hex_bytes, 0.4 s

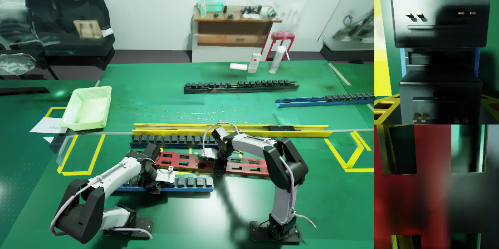R 149 848 428, -22 97 1, 11 2 99, 85. L -138 816 311, 26 97 -1, -2 0 -100, 53. Camera 876, 0 77 64, 100 1 0

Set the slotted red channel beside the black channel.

A878418F28647BC7D4888800800800800800800DF7
